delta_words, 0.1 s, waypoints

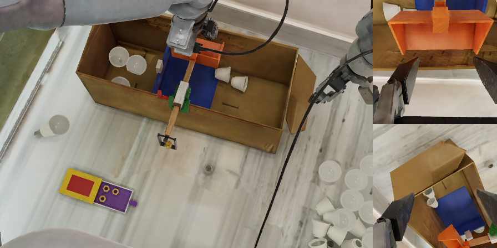R 291 881 357, -19 98 4, -66 -10 -75, 75. L 23 951 529, 8 97 24, -96 0 29, 63. Camera 1211, 0 95 30, 100 0 0

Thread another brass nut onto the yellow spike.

R right 0 open 1 L right 0 tipaway 0 open 1
